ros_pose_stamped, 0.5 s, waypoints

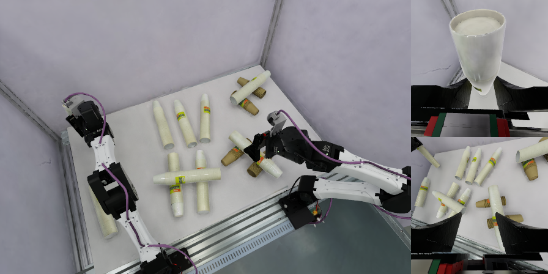R 218 -165 221, 84 30 -45, 19 -94 -28, 85. L 637 410 171, 81 49 -33, 50 -87 -5, 48. Camera -98 181 1002, 47 -22 -86, -43 -90 0
right_pose: {position: {x: 0.2180, y: -0.1655, z: 0.2214}, orientation: {x: -0.851, y: -0.010, z: -0.497, w: 0.170}}
right_gripper: {position: 0.0854}
left_pose: {position: {x: 0.6374, y: 0.4100, z: 0.1710}, orientation: {x: -0.791, y: -0.196, z: -0.554, w: 0.169}}
left_gripper: {position: 0.0483}

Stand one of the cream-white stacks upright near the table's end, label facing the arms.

right_pose: {position: {x: 0.2181, y: -0.1655, z: 0.2217}, orientation: {x: -0.851, y: -0.010, z: -0.498, w: 0.170}}
left_pose: {position: {x: 0.5839, y: 0.4374, z: 0.2070}, orientation: {x: -0.628, y: -0.427, z: -0.536, w: 0.368}}
left_gripper: {position: 0.0320}
